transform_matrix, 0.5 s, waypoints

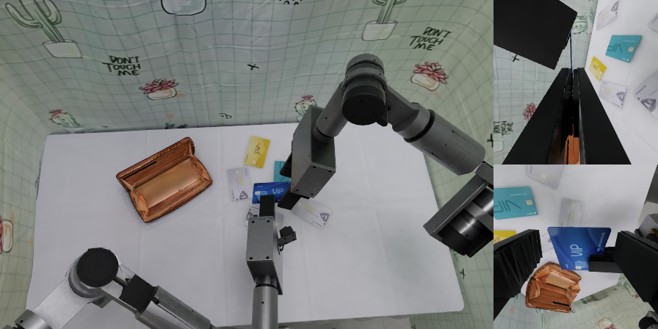R 415 -81 169, -23 29 -93, -95 16 28, 70. L 388 -39 154, 94 -11 -33, -34 -17 -92, 1. Camera 190 14 832, 39 -2 -92, -5 -100 0
right matrix: -0.234 -0.945 -0.228 0.415 -0.944 0.164 0.286 -0.081 -0.233 0.283 -0.931 0.169; gripper: 0.070
left matrix: -0.046 -0.343 0.938 0.388 -0.979 -0.171 -0.111 -0.039 0.199 -0.924 -0.328 0.154; gripper: 0.001

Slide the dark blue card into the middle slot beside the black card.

right matrix: -0.233 -0.945 -0.229 0.419 -0.944 0.164 0.286 -0.095 -0.233 0.283 -0.930 0.186
left matrix: -0.046 -0.344 0.938 0.388 -0.979 -0.171 -0.111 -0.039 0.199 -0.923 -0.329 0.154; gripper: 0.000
